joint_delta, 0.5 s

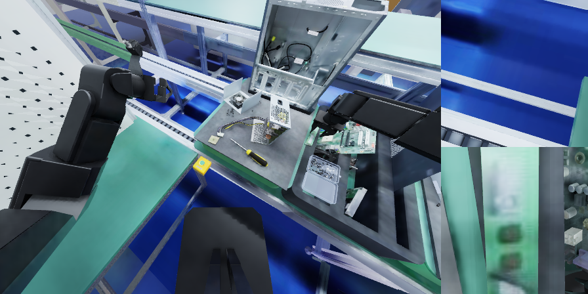R joints -57 53 75 -79 -98 -60 57, 565 -428 25, 3 -6 -100, -62 -79 3, 40. L joints 29 -35 -19 111 39 14 -73, 613 242 212, 74 -20 -64, -27 -96 0, 93. Torso joints 31. Base. Camera 218 24 485, 51 -1 -86, 0 -100 0

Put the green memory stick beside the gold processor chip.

R521487492522496515481499 L500500500500500500500501 B500500500
